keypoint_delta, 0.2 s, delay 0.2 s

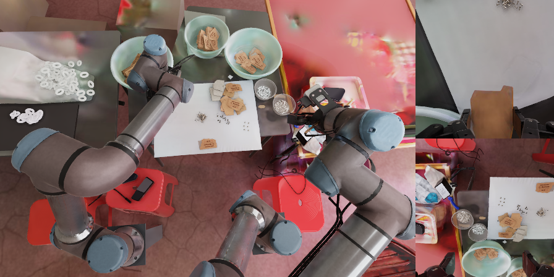R 329 675 292, -4 87 48, -100 0 -9, 88. L -177 985 549, -8 100 2, -26 0 -97, 57. Camera 1108, 4 95 30, 100 -4 0

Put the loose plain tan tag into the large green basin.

R500500500 L465433548484496513472497495
